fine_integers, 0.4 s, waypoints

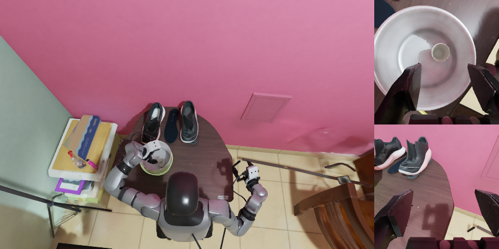R 236 -284 189, 89 35 -28, 36 -93 -4, 80. L 264 163 191, 11 -45 -89, -90 -41 10, 59. Camera -105 9 1205, 49 -1 -87, 2 -100 2
23557,-28379,18948,-22958,-3833,-17104,7980,26401,16273,19124,23463,-14680,4813,5917

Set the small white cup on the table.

23555,-28378,18959,-22955,-3835,-17106,7980,26849,14661,18634,23538,-16109,4686,5900
